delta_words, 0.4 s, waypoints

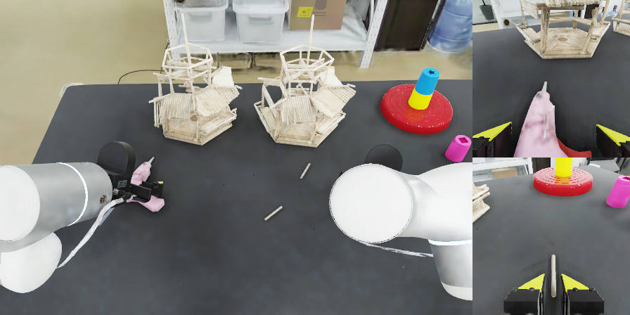R 281 671 514, 33 71 63, 88 0 -47, 15. L -223 673 534, 25 71 66, 94 0 -35, 85. Camera 690, -1 74 67, 100 2 0

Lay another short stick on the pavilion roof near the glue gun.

R down 5 tipaway 0 close 5 L down 1 near 1 tipaway 0 open 1
